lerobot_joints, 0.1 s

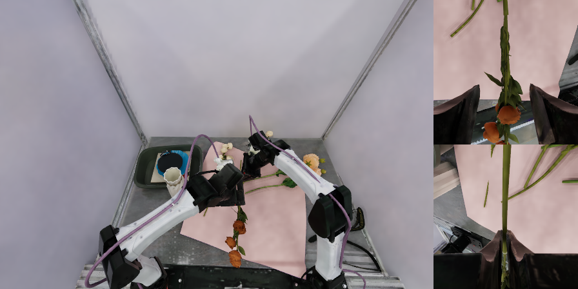R joints 28 118 109 -60 -21 37, 360 -20 160, 13 48 -87, -5 -87 -49, 5. L joints -50 88 85 -53 -9 -48, 239 16 216, 46 -34 -82, -7 -94 34, 60. Camera -48 55 884, 64 4 -77, 3 -100 -2
{"right_j1.pos": 27.5, "right_j2.pos": 117.9, "right_j3.pos": 109.4, "right_j4.pos": -59.9, "right_j5.pos": -20.7, "right_j6.pos": 36.8, "right_grip.pos": 6, "left_j1.pos": -49.9, "left_j2.pos": 88.3, "left_j3.pos": 84.9, "left_j4.pos": -53.2, "left_j5.pos": -8.7, "left_j6.pos": -48.0, "left_grip.pos": 73}

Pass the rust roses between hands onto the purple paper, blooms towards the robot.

{"right_j1.pos": 27.4, "right_j2.pos": 118.6, "right_j3.pos": 109.8, "right_j4.pos": -60.3, "right_j5.pos": -20.9, "right_j6.pos": 36.6, "right_grip.pos": 0, "left_j1.pos": -49.8, "left_j2.pos": 88.5, "left_j3.pos": 84.8, "left_j4.pos": -53.2, "left_j5.pos": -8.9, "left_j6.pos": -47.9, "left_grip.pos": 73}
